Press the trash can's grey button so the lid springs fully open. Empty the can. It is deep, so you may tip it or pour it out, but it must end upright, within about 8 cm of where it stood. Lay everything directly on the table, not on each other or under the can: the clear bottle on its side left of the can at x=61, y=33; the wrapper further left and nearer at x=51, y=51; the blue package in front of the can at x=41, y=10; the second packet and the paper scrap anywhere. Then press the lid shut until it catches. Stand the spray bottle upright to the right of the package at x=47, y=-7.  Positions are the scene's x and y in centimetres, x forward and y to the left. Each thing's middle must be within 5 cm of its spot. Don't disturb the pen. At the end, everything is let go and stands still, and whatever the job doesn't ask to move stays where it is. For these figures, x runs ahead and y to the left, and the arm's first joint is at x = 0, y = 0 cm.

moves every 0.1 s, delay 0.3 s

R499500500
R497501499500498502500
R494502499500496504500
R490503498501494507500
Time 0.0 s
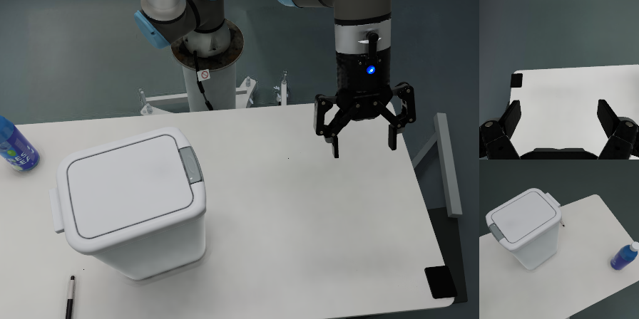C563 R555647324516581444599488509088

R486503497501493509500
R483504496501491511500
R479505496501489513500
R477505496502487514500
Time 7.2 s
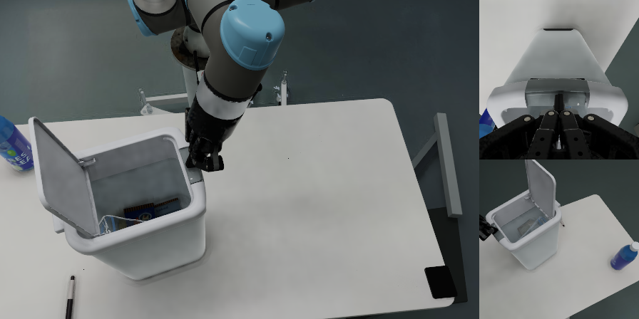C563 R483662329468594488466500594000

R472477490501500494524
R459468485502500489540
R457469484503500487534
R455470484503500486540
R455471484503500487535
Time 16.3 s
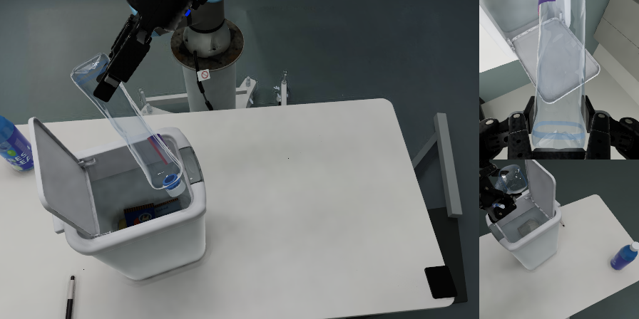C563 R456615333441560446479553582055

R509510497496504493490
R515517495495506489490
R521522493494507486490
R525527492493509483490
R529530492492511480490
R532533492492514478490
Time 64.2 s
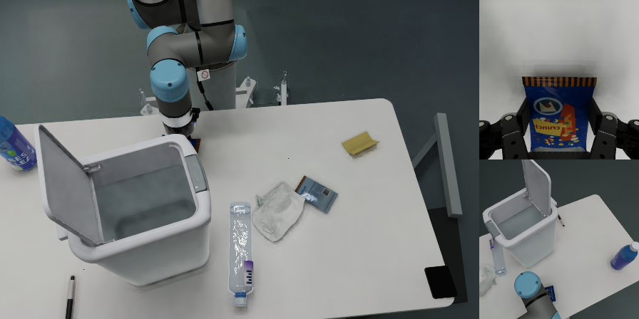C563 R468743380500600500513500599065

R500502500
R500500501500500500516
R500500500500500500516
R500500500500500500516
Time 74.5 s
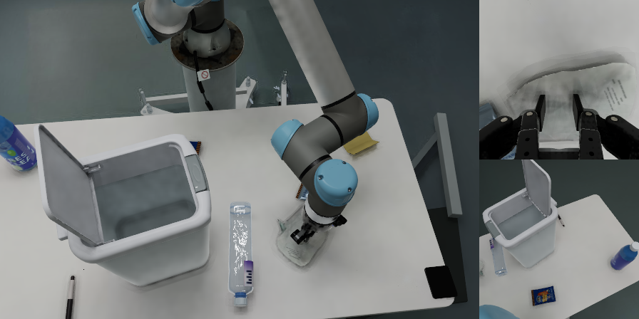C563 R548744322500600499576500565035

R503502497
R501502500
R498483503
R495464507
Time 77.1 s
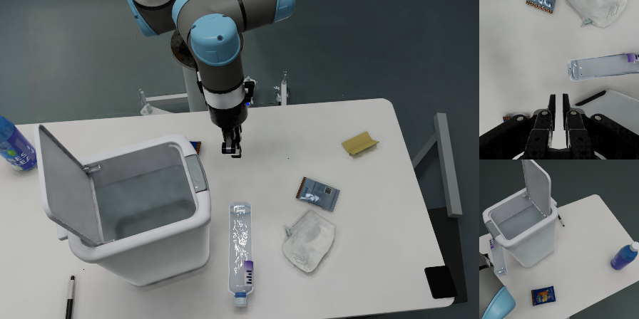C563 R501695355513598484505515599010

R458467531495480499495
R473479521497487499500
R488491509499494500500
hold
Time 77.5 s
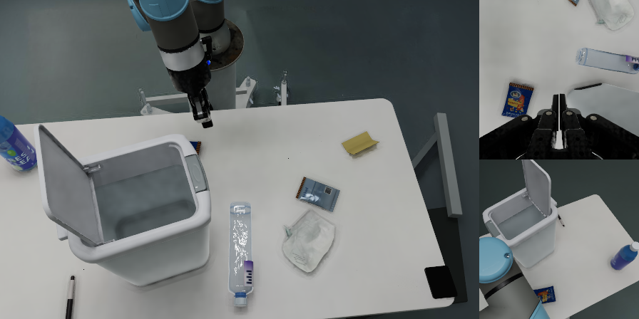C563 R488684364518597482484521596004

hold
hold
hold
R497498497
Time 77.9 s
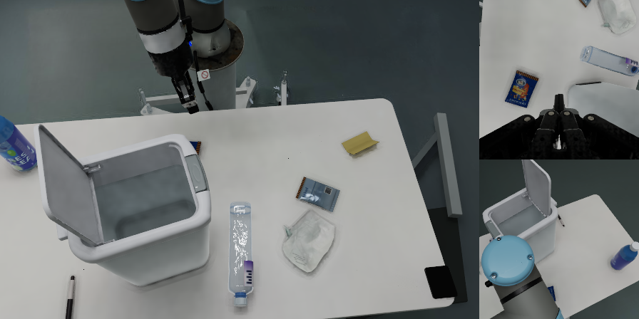C563 R480679369521596482473523593000

R487490488
R470481476
R452472466
R436468461
R423466461
R414467465
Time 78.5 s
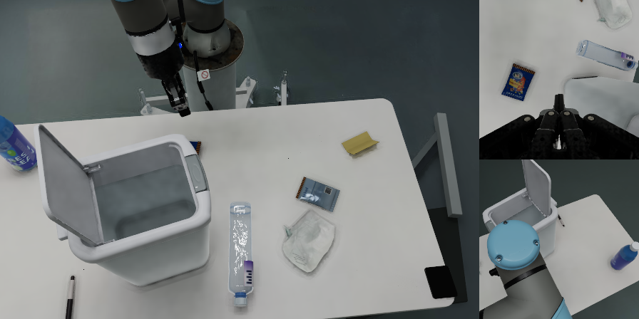C563 R474675363520596482473523593000

R409470471
R411474479
R419480487
R435485493500501499500
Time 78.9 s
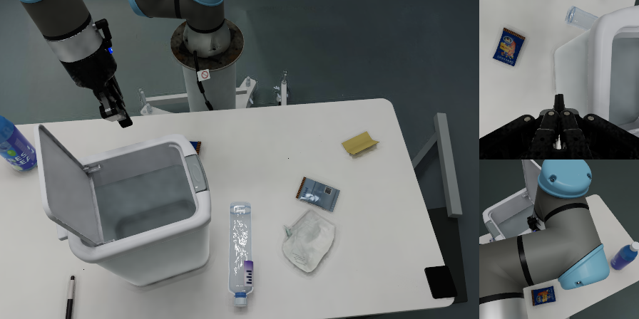C563 R447663349520596482473523593000

R458492497
R481497499
R495500501
hold
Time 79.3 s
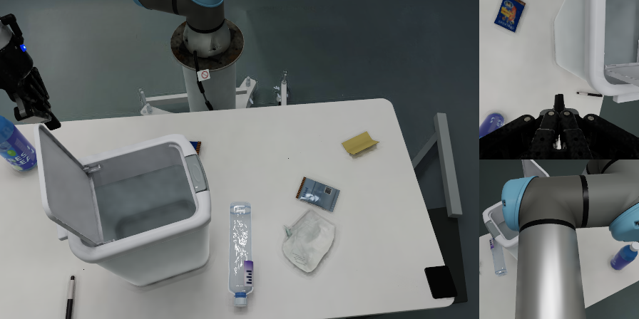C563 R422656344521596482473523594000

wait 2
R504489487498500499500
R509477473497500497500
R513468461496501496500
R513469461497501496500
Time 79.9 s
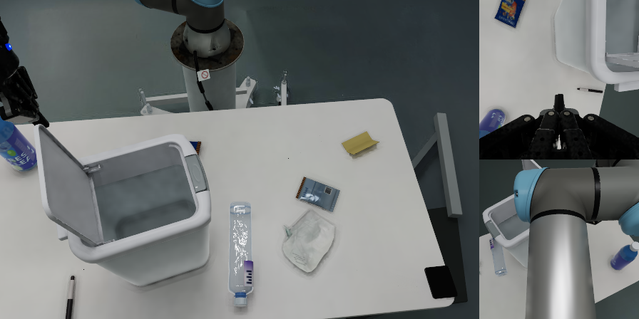C563 R417655344521596482474524594000

R513470461497501497500
R513469461497500497500
R513469461496500497500
R513469461496500496500
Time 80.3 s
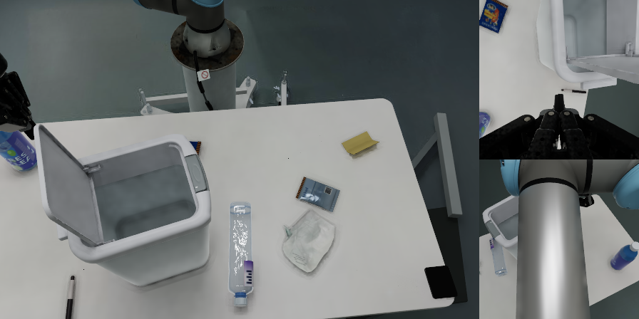C563 R421644331525594477476529593000

R508482475498501497500
R504493489
hold
hold
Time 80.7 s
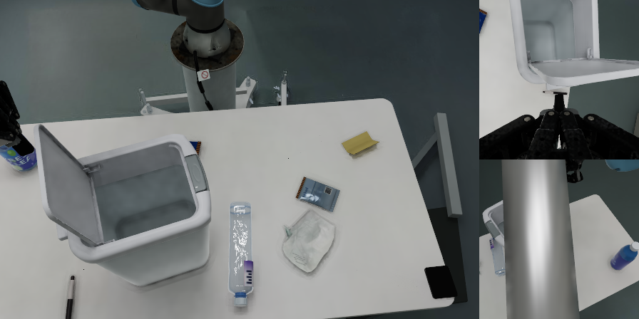C563 R426633318529592473477534591000

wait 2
R506501501500499501500
R511502503501499502500
R516503505
R516503505501500502500
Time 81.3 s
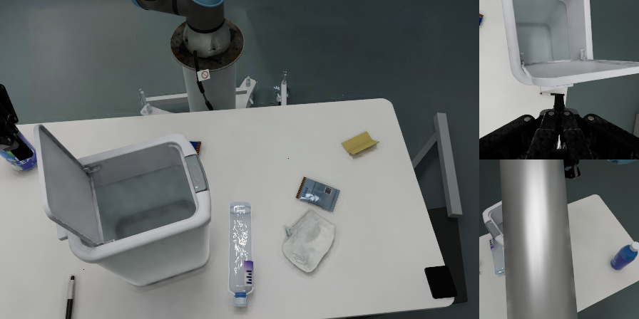C563 R427632317529592473478534592000

R516503505
R516502504501500502500
R516503505502500502500
R513502503
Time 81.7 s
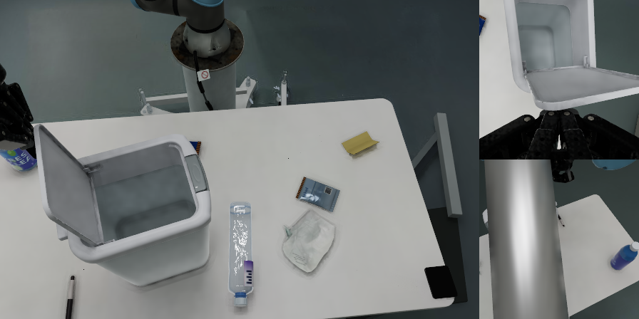C563 R432634318527593475477532592000

R512503504
R513503504501499501500
R516504505501499502500
R516504504
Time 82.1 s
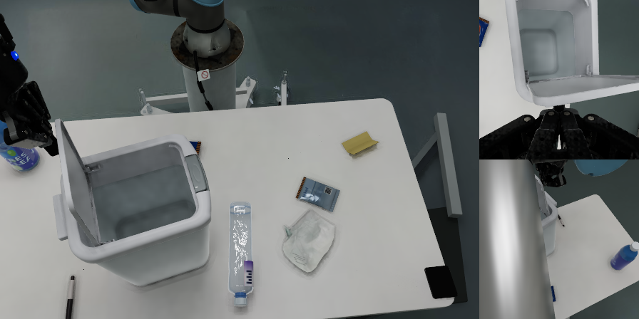C563 R437635320525594476476530592000

R515505504501500502500
R515504504
R516504504502500502500
R512503503
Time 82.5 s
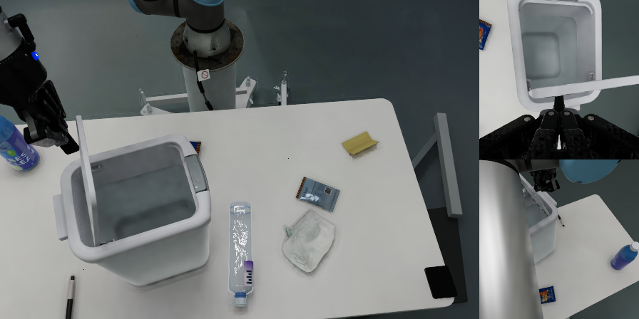C563 R442636321524594477475528593000

R512505503501500502500
R512507504
R515508504501499502500
R514507503501499502500
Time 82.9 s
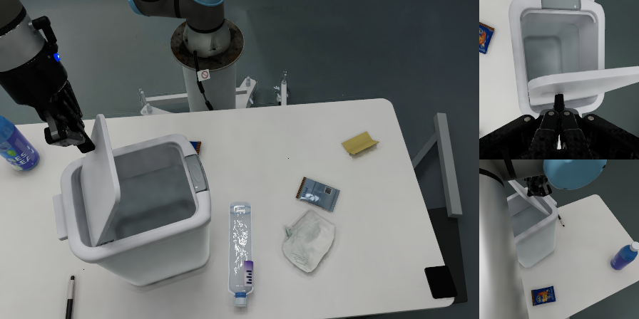C563 R446638323522595479474526593000

R514507503
R514508504500500502500
R514508504500500502500
R511506503
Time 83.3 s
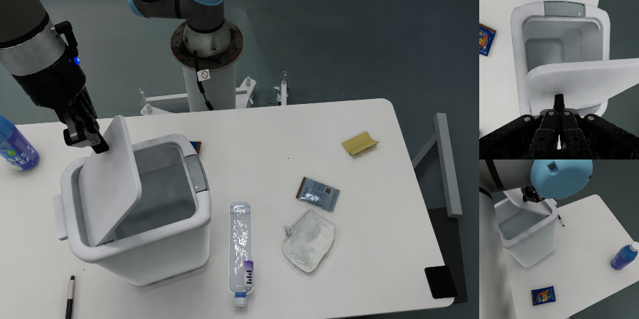C563 R451641324520596480473525593000

R511506502501500502500
R511508502
R513510503501500503500
R513510503
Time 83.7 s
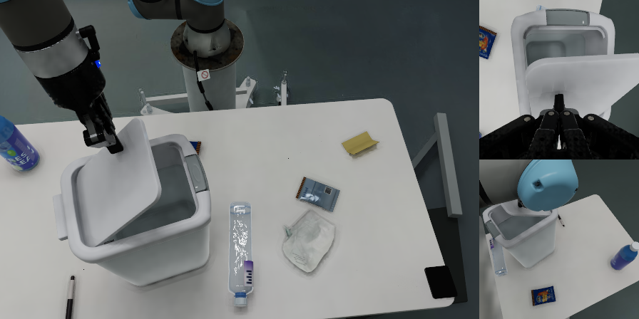C563 R455643325518596480473524593000

R513509503500500502500
R513510503500500502500
R512509503
R510508502501499502500
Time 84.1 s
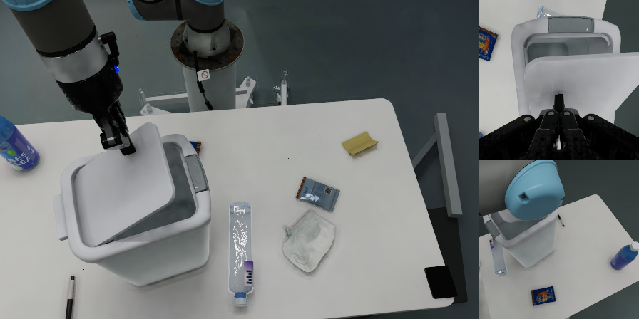C563 R460647327515597481472522593000

R508507502
R507508502501500502500
R506510502500500502500
R506508501500500503500
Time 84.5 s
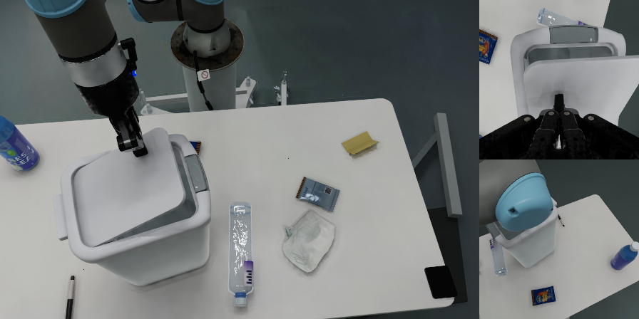C563 R464650328513597482472521593000

R505507501
R505506501
R504506501500500501500
R504505501
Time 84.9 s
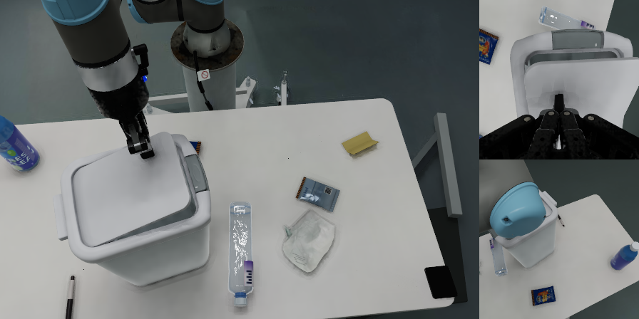C563 R466653328510598482470520593000

R503504501501500502500
R503504501
R503504501
R503504500
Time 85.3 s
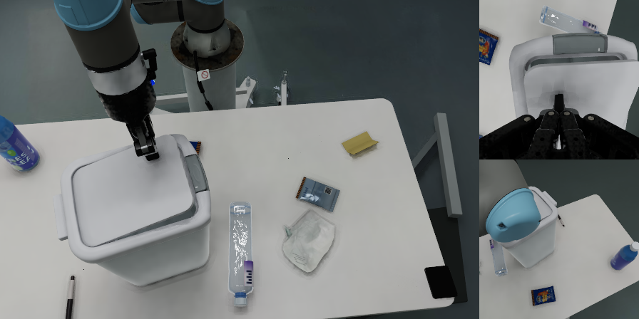C563 R467655329509598483470519594000

R502504500
R502503500500500501500
R502503500
R502503501
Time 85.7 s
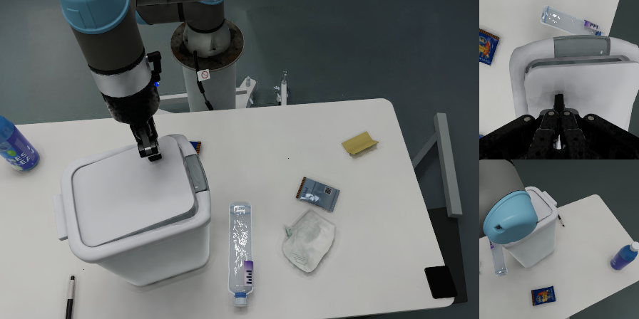C563 R468656329508598483470518594000

R502504501
R503504501
R503504501501500501500
R503503501
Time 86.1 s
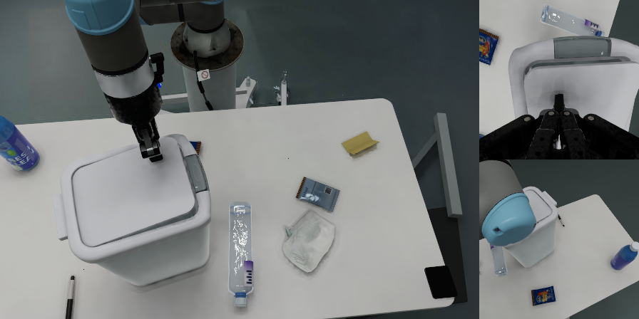C563 R468657329507598483470518594000

R502504501
R502504501
R502504501
R503504501500500501500
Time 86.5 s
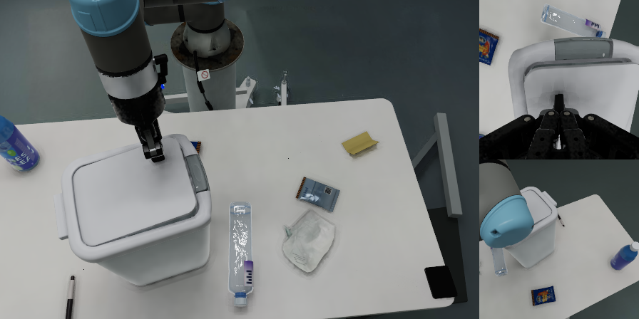C563 R469658329506598483470518594000

R502503501
R502503500
R501501500
hold
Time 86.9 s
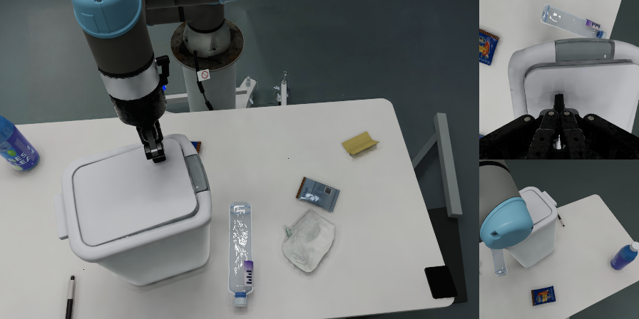C563 R470659329505598483470518594000

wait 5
R501502500
R501503500
R501504500
R501505500
R500505500
R500505500
R500505500
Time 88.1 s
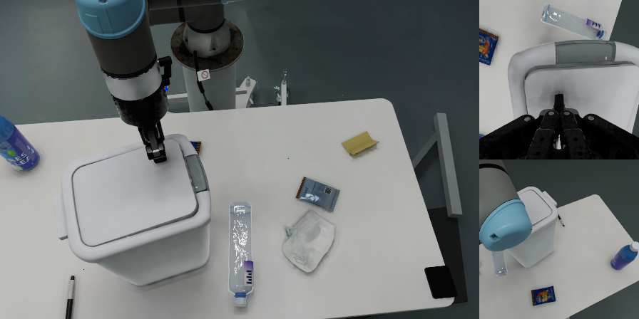C563 R470659329505598483470518594000

R500505500
R500505500
R500504500
R500504500
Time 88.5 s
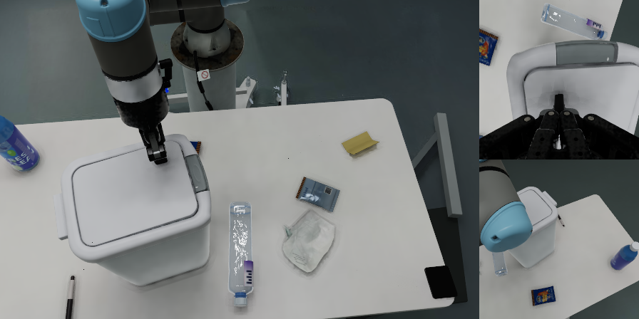C563 R470660329505598483470518594000

R500504500
R500505500
R500505500
R500505500
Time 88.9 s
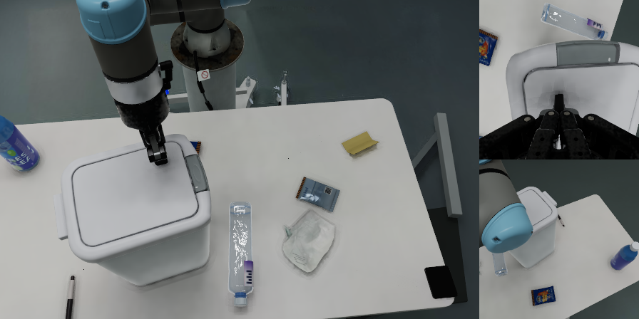C563 R470661329505598483470518594000

R500505501
R500500500
R500500500500500500500
hold
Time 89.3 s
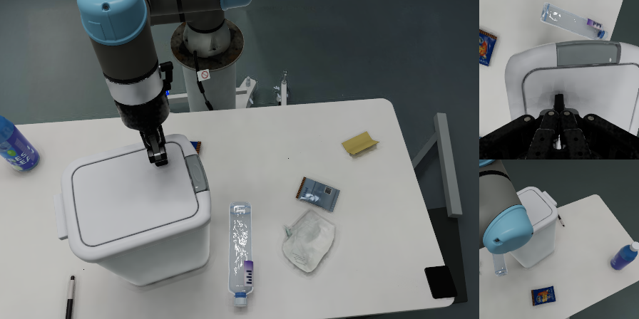C563 R470662329505598482470518594000

hold
hold
hold
R492483504501500500514
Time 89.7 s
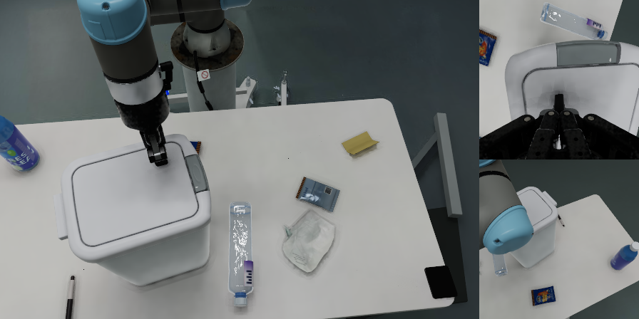C563 R470662329505598482470518594000

R484466508502500500508
R470459512503500501530
R463467514505500501518
R458474516506500502540
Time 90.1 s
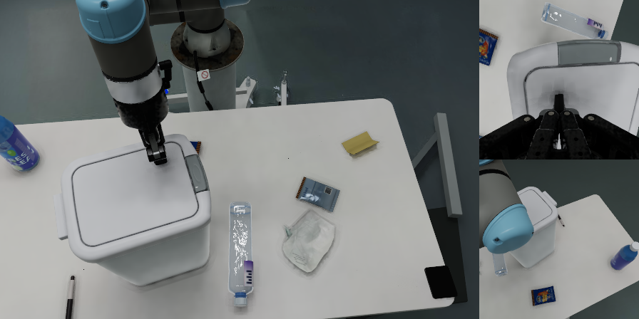C563 R468659330505598483470518594006

R458474516507500502531
R459474516506500502540
R458473515506500501536
R473483509504500501524
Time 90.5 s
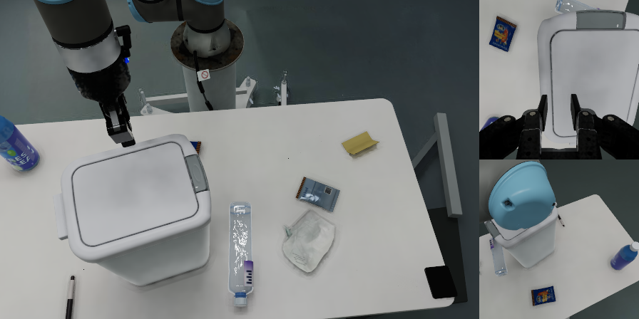C563 R455647335503599489470511595034

R488493504502500500510
hold
hold
hold
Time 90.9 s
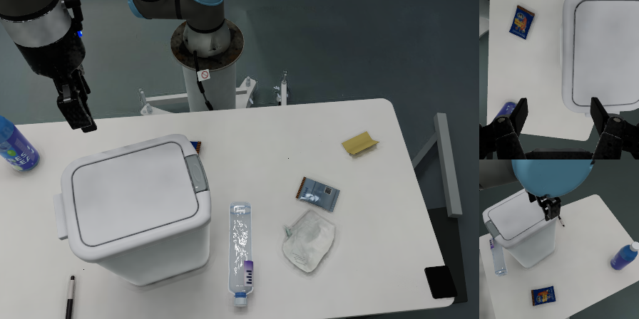C563 R443639340502600495470505595075

hold
R488506500
R456522503501500501500
R412544511
R374566526502500502500
R409548523
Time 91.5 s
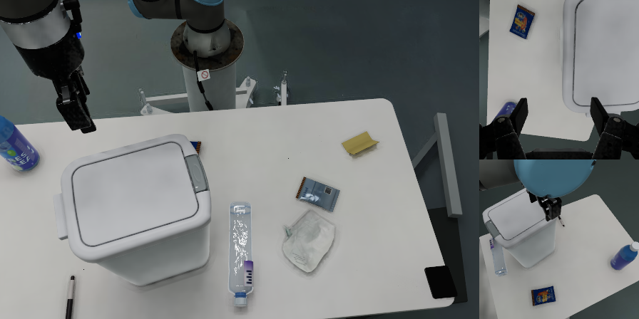C563 R441640340502600495469505595074

R402554538502500501500
R395559554502500500500
R406553550
R422547553502500500500
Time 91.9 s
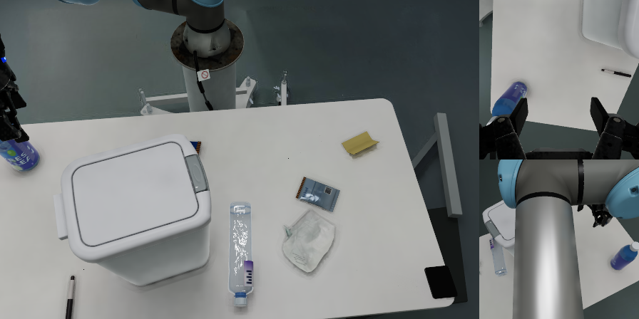C563 R407657346500600497470503595074

R436542552
R434544557502500500500
R471521527
R492506507
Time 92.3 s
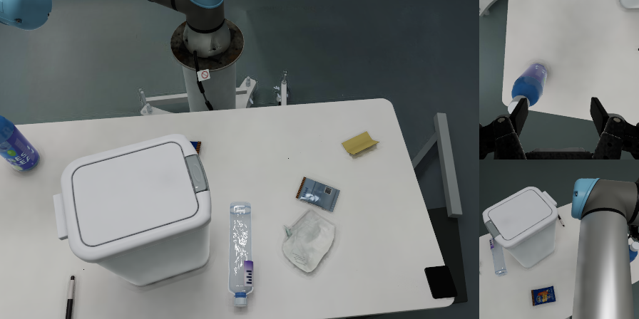C563 R378673360500600498469502595074

hold
hold
hold
R500507500
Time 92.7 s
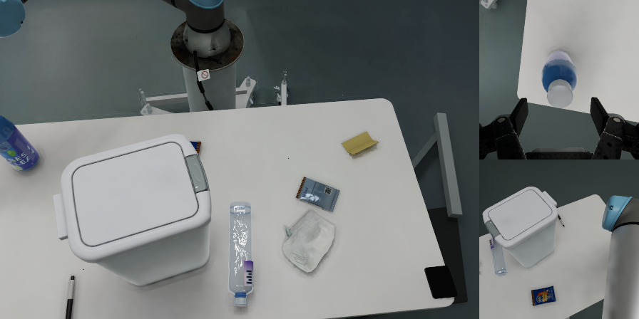C563 R362683374500600500469500595074

R500513500
R500516500
R500515500
R500513500
R500513500
R500511500
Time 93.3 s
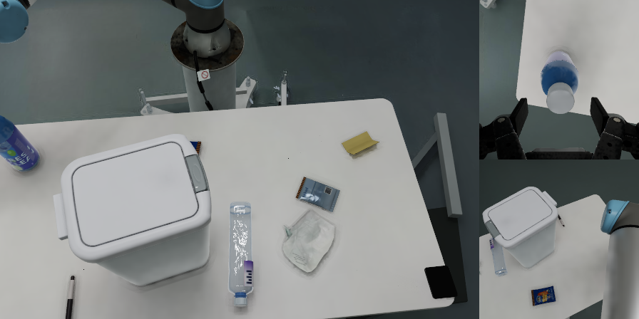C563 R361687374500600500469500595074

R500510500
R500508500
R500506500
R500503500
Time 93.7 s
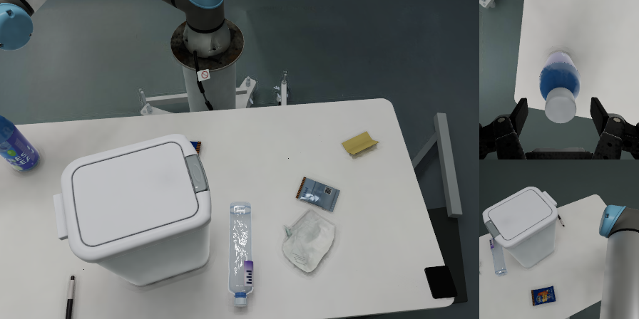C563 R361691374500600500469500595074

hold
hold
R500501500501500500460
R500500500501500500460
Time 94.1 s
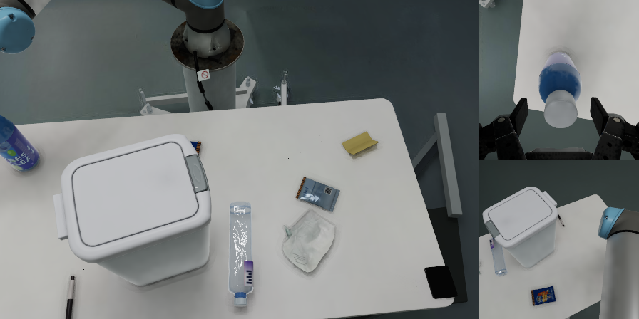C563 R361693374500600500469500595074

R500500500501500499460
R501499499500500500460
R501500499500500500460
R500500500500500500466
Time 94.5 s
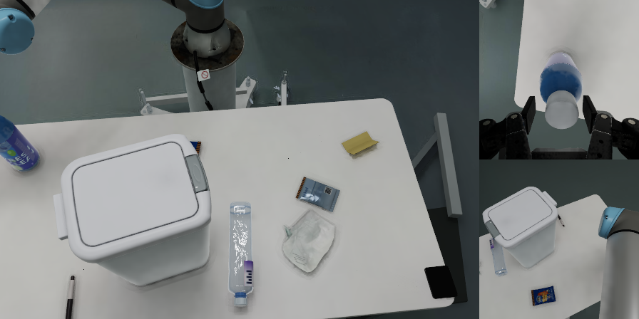C563 R361693374500600501469499595050

R500500500500500500467
R500500500500500500467
hold
hold
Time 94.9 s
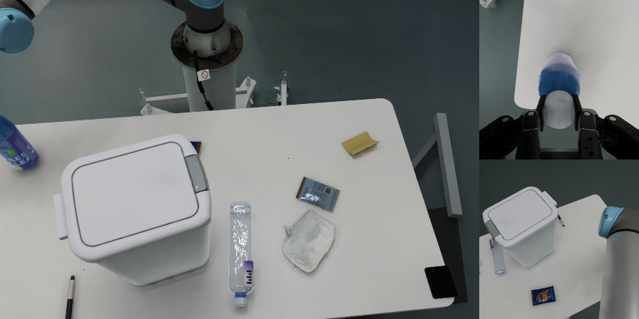C563 R361693374500600501469499595033

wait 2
R501487500
R501475500
R500476499
R500487498
